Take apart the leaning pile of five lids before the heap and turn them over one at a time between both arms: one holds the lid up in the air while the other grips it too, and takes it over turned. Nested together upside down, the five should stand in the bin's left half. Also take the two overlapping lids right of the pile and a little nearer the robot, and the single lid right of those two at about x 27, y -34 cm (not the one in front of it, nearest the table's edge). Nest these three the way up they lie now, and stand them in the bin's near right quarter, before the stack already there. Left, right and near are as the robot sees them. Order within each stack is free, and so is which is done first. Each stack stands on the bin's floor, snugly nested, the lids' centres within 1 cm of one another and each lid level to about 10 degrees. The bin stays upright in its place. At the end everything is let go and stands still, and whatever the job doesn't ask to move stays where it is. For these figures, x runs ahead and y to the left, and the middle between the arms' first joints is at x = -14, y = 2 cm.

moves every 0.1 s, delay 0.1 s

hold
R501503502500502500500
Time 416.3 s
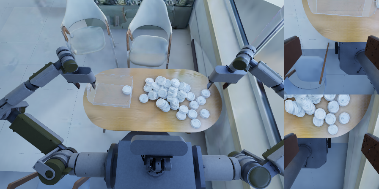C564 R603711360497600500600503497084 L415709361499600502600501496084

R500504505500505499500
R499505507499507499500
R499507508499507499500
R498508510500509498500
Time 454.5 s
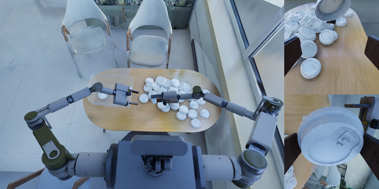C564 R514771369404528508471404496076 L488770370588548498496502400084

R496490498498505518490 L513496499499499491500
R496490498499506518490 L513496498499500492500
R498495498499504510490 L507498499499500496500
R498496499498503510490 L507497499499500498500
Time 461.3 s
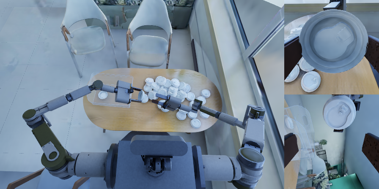C564 R517768369405482526520402507086 L493757369589545498497501400079

R506509503497496488500 L488504502501500506490
R505509503498497488500 L487504502501500506490
R505509502498497488500 L487504501501500506490
R505510501497496488500 L487504501500500506490
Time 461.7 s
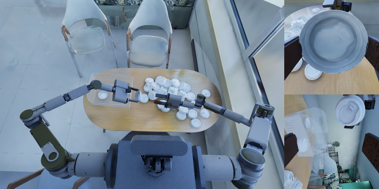C564 R519773370402504520499401514086 L487759370584554498497502400079

R505508502497496488500 L488504502500500506490
R505509502498497488500 L488504502501500505490
R505509503498498488500 L488504502501500505490
R504509502497497488500 L487504502500500506490
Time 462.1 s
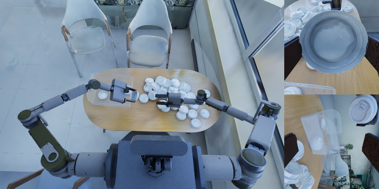C564 R521777370403521515482403519086 L482761370580560498496502400079

R504509502497497488500 L487504502500501506490
R505509503498497488500 L488504502500500506490
R504509502499497487500 L488504502501500506490
R504510502498498487500 L488504501501501506490
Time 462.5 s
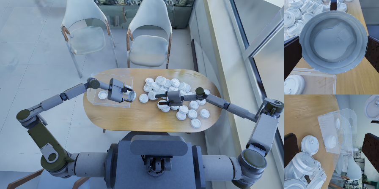C564 R524782371409540509463410523086 L477763371574567498496502400079

R504509502498498488500 L488504501500500506490
R504509502498498488500 L488504502500500505490
R504510502498498487500 L487504502501500505490
R504510502498498487500 L487505502501500506490
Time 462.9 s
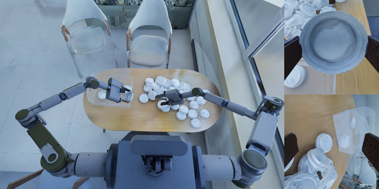C564 R526787372418557505446420526086 L471765372568574498495503400079

R503509502498498488500 L488505502500500506490
R503509502499498488500 L488504501500500506490
R503509502499499487500 L488504501500501506490
R503509502498499487500 L488504502500501505490
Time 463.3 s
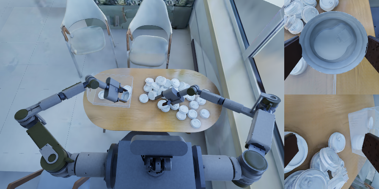C564 R528792372431572500431433528086 L465767372560580499494502400079

R502508502498499488500 L488504502501500505490
R502508503499500488500 L488504502501500506490
R502507502499499487500 L488504501500500506490
R502507501499499487500 L489504501500500506490
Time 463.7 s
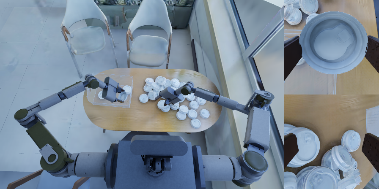C564 R530796372447584497419450529086 L460769373553585499494503400079

R501506502499500488500 L489504502500500506490
R500505501499500488500 L489503502500501506490
R500505502499500487500 L490503501500501506490
R500505501499501487500 L492503501500500505490
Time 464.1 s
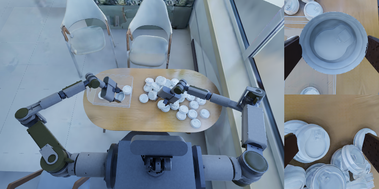C564 R532799373467594494410470531086 L454771374544590498492502400079

R499504501500501487500 L492503501501500505490
R499504501500500487500 L492503501501500506490
R499504501499501488500 L494502501500500506490
R499503501499501488500 L495502501500501506490
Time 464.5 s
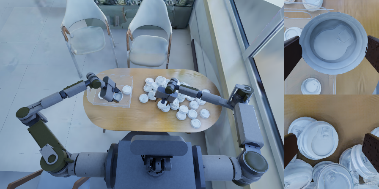C564 R533801373484598493406487532086 L451772374537593499492502400079

R499503500500501487500 L495502501500501506490
R499503500501501487500 L495502501500500505490
R499503500500501488500 L496502501500500505490
R498503500500502488500 L496501500500501506490
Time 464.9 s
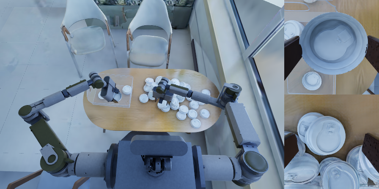C564 R534802374504600493406507535086 L449773374529596499491502400079

R498502500501502488500 L497501500500501506490
R498502499501502488500 L497501501500500506490
R498503500500502488500 L497501501500500506490
R498502499500501491500 L498501500501501505490
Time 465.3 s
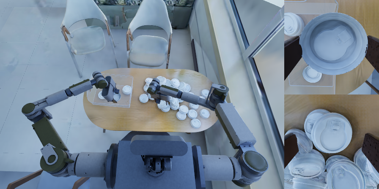C564 R535803375525596492412526539086 L447774375518598499491501400079

R498502499501501493500 L498501500501501505490
R498502500501500496500 L498501500500500506490
R499502499500500498500 L499501500500500506490
R501502500 L499500501500501505490
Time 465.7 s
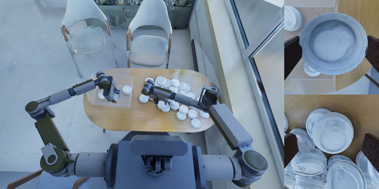C564 R534804375531595493414532539086 L446774375511599500490501401079

R500502501 L498500501500501505490
R500502500 L498501500500500505490
R500502500 L499501500500500504490
R500502501 L499501500500501503490
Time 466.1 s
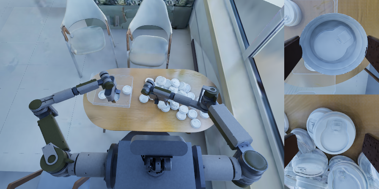C564 R534805375532594492414533540086 L445774375503600500489500401079

R501502501 L498501500
hold
R500502500 L498501500
R500502500 L497501500
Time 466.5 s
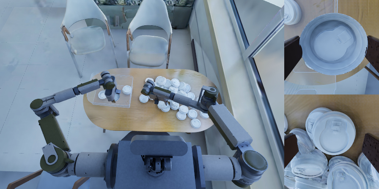C564 R534805375532594492414533540086 L444774375501600500489500401079

R501502500 L498501500
L499500501
hold
hold
